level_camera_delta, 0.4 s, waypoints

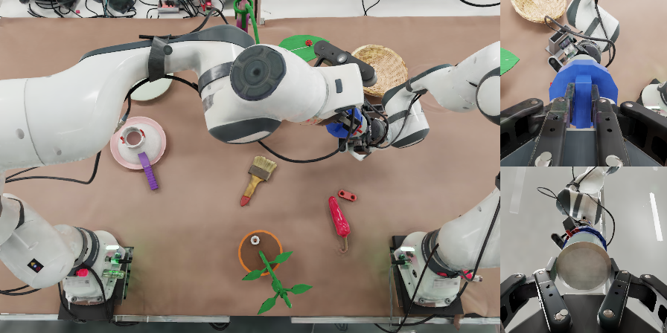R 250 676 361, -57 -78 -27, 0 33 -94, 65. L 192 587 334, 55 78 30, 67 -20 -72, 15. Camera 1053, -1 94 35, 100 1 0

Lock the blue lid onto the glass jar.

R500500500500500500460 L504508503501500500485
